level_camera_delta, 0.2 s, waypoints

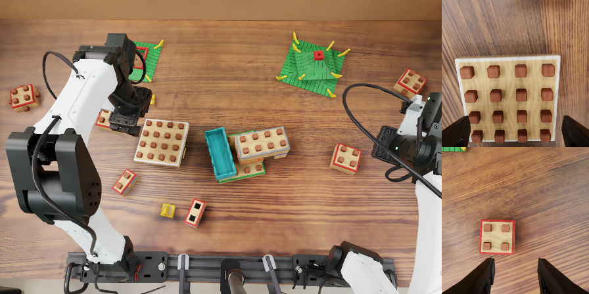R 355 649 254, 16 88 44, 94 1 -35, 31. L -211 729 351, 4 100 -2, 22 1 98, 66. Camera 837, -1 93 36, 100 1 0

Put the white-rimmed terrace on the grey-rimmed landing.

R500500500500500500501 L500507493498500501501
